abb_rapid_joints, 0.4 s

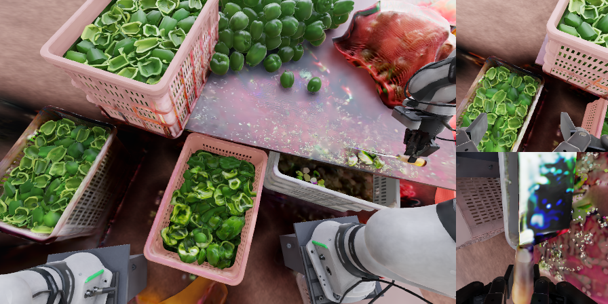R joints -25 22 -18 -127 -20 119 -101, 249 -735 79, -58 0 -81, 77 -31 -56, 28. L joints 9 -64 3 -163 -3 127 11, 346 442 399, 48 1 -88, 1 -100 -1, 89. Camera 87 -8 702, 36 -10 -93, -12 -99 6
T_ROB_R: MoveAbsJ [-24.7,22.2,-17.7,-126.9,-19.7,119.3,-100.9], vmax, fine, tool0;
T_ROB_R: g_MoveTo 27.7;
T_ROB_L: MoveAbsJ [8.9,-64.3,2.7,-163.1,-2.7,126.8,10.9], vmax, fine, tool0;
T_ROB_L: g_MoveTo 89.2;

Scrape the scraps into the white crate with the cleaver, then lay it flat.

T_ROB_R: MoveAbsJ [-24.7,16.3,-19.9,-136.4,-24.8,124.0,-97.6], vmax, fine, tool0;
T_ROB_R: g_MoveTo 0.0;
